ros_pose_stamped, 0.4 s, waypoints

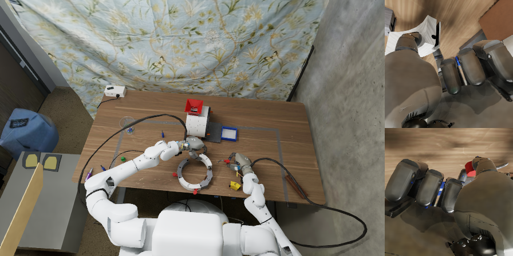R 475 -189 68, 17 45 -87, -91 41 3, 16, tips -32 -159 231, -31 -185 232, -9 -152 134, 12 -153 130, 32 -157 124. L 488 -31 93, -12 -23 -97, 87 -49 1, 21, tips -52 153 226, -52 185 228, -23 155 127, -2 156 126, 18 164 119. Camera -106 5 1329, 54 2 -84, 6 -100 1
right_pose: {position: {x: 0.4753, y: -0.1888, z: 0.0679}, orientation: {x: -0.523, y: 0.815, z: 0.150, w: 0.201}}
right_gripper: {position: 0.0161}
right_thumb: {thumb_x: -0.0325, thumb_y: -0.1592, thumb_z: 0.2315}
right_index: {index_x: -0.0314, index_y: -0.1852, index_z: 0.2322}
right_middle: {middle_x: -0.0094, middle_y: -0.1517, middle_z: 0.1339}
right_ring: {ring_x: 0.0120, ring_y: -0.1533, ring_z: 0.1296}
right_little: {little_x: 0.0319, little_y: -0.1566, little_z: 0.1237}
left_pose: {position: {x: 0.4878, y: -0.0311, z: 0.0932}, orientation: {x: 0.856, y: 0.501, z: -0.110, w: 0.072}}
left_gripper: {position: 0.0208}
left_thumb: {thumb_x: -0.0523, thumb_y: 0.1528, thumb_z: 0.2261}
left_index: {index_x: -0.0521, index_y: 0.1852, index_z: 0.2276}
left_middle: {middle_x: -0.0230, middle_y: 0.1554, middle_z: 0.1275}
left_ring: {ring_x: -0.0020, ring_y: 0.1562, ring_z: 0.1259}
left_little: {little_x: 0.0184, little_y: 0.1642, little_z: 0.1195}

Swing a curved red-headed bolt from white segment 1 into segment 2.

right_pose: {position: {x: 0.4753, y: -0.1888, z: 0.0679}, orientation: {x: -0.523, y: 0.815, z: 0.149, w: 0.201}}
right_gripper: {position: 0.0000}
right_thumb: {thumb_x: -0.0325, thumb_y: -0.1591, thumb_z: 0.2315}
right_index: {index_x: -0.0314, index_y: -0.1851, index_z: 0.2322}
left_pose: {position: {x: 0.4878, y: -0.0311, z: 0.0832}, orientation: {x: 0.856, y: 0.500, z: -0.110, w: 0.072}}
left_gripper: {position: 0.0000}
left_index: {index_x: -0.0520, index_y: 0.1850, index_z: 0.2275}
left_middle: {middle_x: -0.0230, middle_y: 0.1553, middle_z: 0.1276}
